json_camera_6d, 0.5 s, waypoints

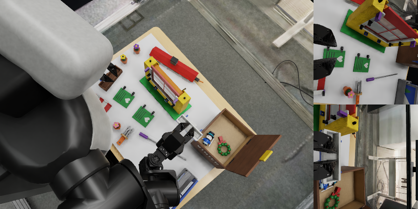R 128 90 935, 60 -41 69, 68 71 -17, 14. L -187 -116 1030, 55 50 67, -49 84 -22, 22. Camera 1142, 0 -25 -97
{"right": {"position": [0.128, 0.090, 0.935], "rotation": [0.416, -0.576, -0.704, 0.685, 0.708, -0.174], "gripper": 0.014}, "left": {"position": [-0.187, -0.116, 1.030], "rotation": [0.671, 0.211, -0.711, -0.494, 0.842, -0.217], "gripper": 0.022}}

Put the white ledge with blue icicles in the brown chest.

{"right": {"position": [0.311, 0.111, 0.930], "rotation": [0.401, -0.593, -0.698, 0.701, 0.690, -0.182], "gripper": 0.000}, "left": {"position": [-0.187, -0.116, 1.030], "rotation": [0.671, 0.211, -0.710, -0.494, 0.842, -0.217], "gripper": 0.021}}
